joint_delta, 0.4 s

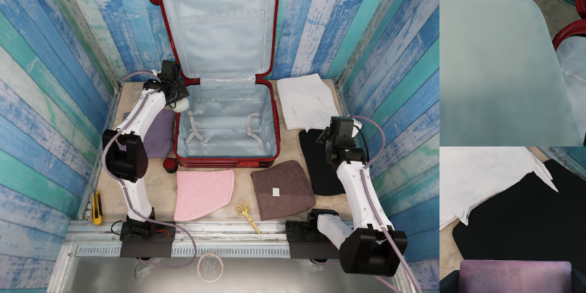R joints -4 58 45 -34 18 28, 290 -378 188, 63 -36 -68, -59 -80 -13, 58. L joints -14 110 100 -44 -15 -36, 499 231 198, 62 13 -78, 41 -90 17, 81. Camera -170 18 947, 50 2 -87, 0 -100 -2

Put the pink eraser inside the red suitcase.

R601572572478543537488 L457478448589547546479
